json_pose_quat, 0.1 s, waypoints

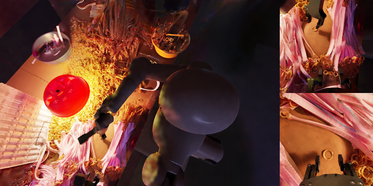R 383 230 49, 18 36 -92, 90 -44 1, 41. L 277 417 183, 14 -56 -82, -97 -25 0, 35. Camera 123 155 1014, 15 -31 -94, -90 -44 0
{"right": {"position": [0.383, 0.230, 0.049], "rotation": [0.106, -0.830, -0.518, -0.175], "gripper": 0.041}, "left": {"position": [0.277, 0.417, 0.183], "rotation": [0.185, 0.755, -0.583, 0.238], "gripper": 0.035}}

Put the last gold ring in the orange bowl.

{"right": {"position": [0.383, 0.234, 0.045], "rotation": [0.107, -0.831, -0.518, -0.174], "gripper": 0.042}, "left": {"position": [0.277, 0.416, 0.184], "rotation": [0.183, 0.755, -0.583, 0.238], "gripper": 0.036}}
